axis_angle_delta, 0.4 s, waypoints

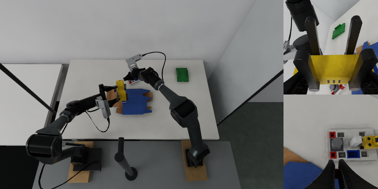R 455 48 134, 46 29 -84, 54 -84 0, 9. L 282 123 212, 53 -81 -26, -63 -17 -76, 68. Camera -160 -27 1014, 48 1 -88, 3 -100 0

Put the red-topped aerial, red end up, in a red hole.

right position: 1.4 0.8 -2.8; rotation: -0.39 0.28 0.88 0.4; gripper: 0.0
left position: 0.0 0.0 0.0; gripper: 4.0
